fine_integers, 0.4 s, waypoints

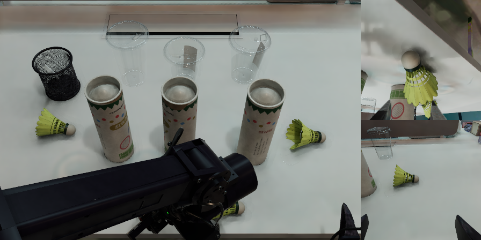R 241 -299 116, 98 1 -21, 1 -100 -5, 87. L 278 59 79, 39 37 -84, -70 72 -1, 42. Camera -4 9 702, 59 1 -81, 1 -100 -1
24110,-29929,11555,-24150,396,-19462,8726,27823,5943,7944,-9787,24092,2708,4166

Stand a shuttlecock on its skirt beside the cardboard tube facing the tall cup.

24110,-29930,11555,-24150,396,-19462,8726,29346,6882,1238,-9978,24017,2864,4111
